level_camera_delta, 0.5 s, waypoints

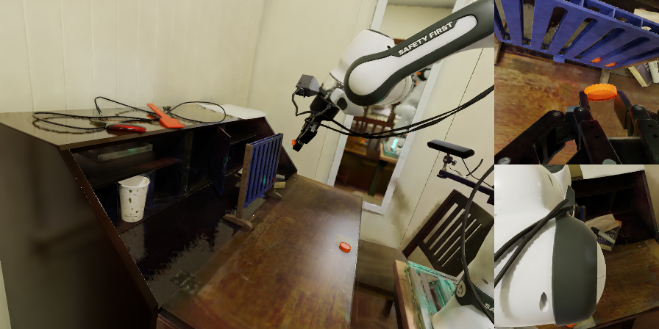R 189 177 782, -28 90 33, 25 -26 93, 30. Camera 430, 5 33 94, 99 -16 0

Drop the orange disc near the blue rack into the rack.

R453466538479521526471
